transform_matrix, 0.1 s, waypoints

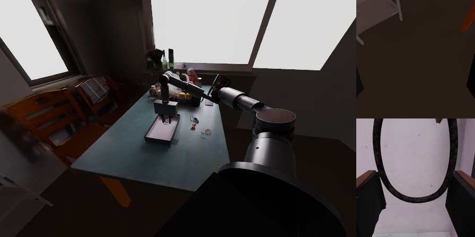R 666 -413 88, 0 0 -100, -84 -54 0, 42. L 666 462 -240, 76 1 -66, 1 -100 0, 72. Base. Head -41 36. Camera 129 -49 567, 61 -54 -58, -66 -75 0
right matrix: 0.544 -0.839 0.003 0.666 -0.839 -0.544 -0.001 -0.413 0.002 -0.002 -1.000 0.088; gripper: 0.042
left matrix: 0.655 0.010 0.755 0.666 0.006 -1.000 0.008 0.462 0.756 -0.001 -0.655 -0.240; gripper: 0.072
base: 0.000 0.000 0.000
head: -0.713 0.620

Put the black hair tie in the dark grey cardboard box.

right matrix: 0.544 -0.839 0.003 0.668 -0.839 -0.544 -0.001 -0.401 0.002 -0.002 -1.000 0.088; gripper: 0.000
left matrix: 0.653 0.012 0.757 0.666 0.008 -1.000 0.008 0.462 0.757 0.001 -0.653 -0.240
head: -0.707 0.620
